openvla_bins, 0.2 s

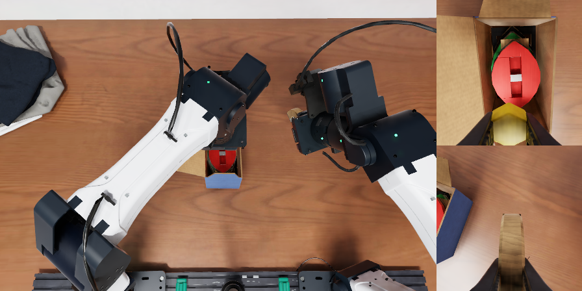R 168 -43 613, -16 -16 97, 94 -32 10, 16. L 1 -13 656, 0 19 98, 100 1 0, 23. Camera 795, 0 -34 -94

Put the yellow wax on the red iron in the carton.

128 128 128 128 127 128 0 129 129 132 127 128 127 46
